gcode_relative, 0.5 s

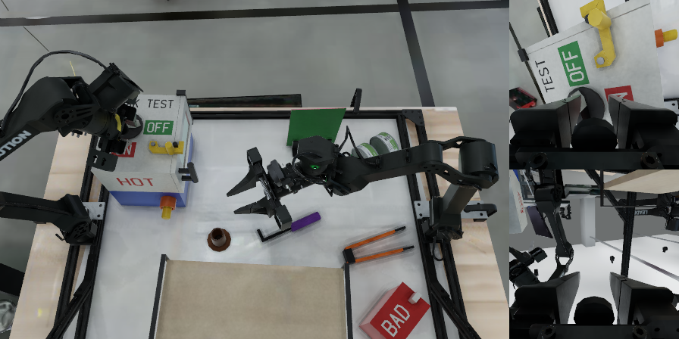R -8 51 266, -39 92 0, -92 -39 1, 36. L 155 287 272, 34 -17 -92, -88 29 -38, 30. Camera -304 9 1034, 43 0 -90, -1 -100 -1

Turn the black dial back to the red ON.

T1 G91 G1 X0.0 Y0.0 Z0.0 A0.0 B0.0 C0.0 S35.9
T2 G91 G1 X36.6 Y21.8 Z7.4 A-6.4 B5.6 C12.5 S28.8
